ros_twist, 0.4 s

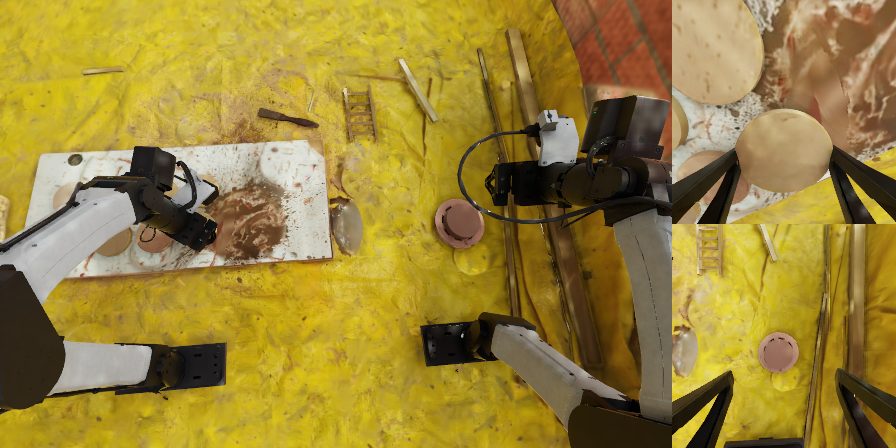R 273 -359 213, 46 -2 -89, 0 -100 2, 98. L 284 271 31, 8 -6 -100, -54 -84 1, 83. Camera 59 -8 719, 30 -5 -95, -8 -100 2

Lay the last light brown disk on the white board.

right_twist: {linear: {x: 0.000, y: 0.000, z: 0.000}, angular: {x: 0.00, y: 0.00, z: 0.00}}
right_gripper: {position: 0.098}
left_twist: {linear: {x: 0.005, y: -0.003, z: -0.020}, angular: {x: 0.00, y: 0.00, z: 0.00}}
left_gripper: {position: 0.076}
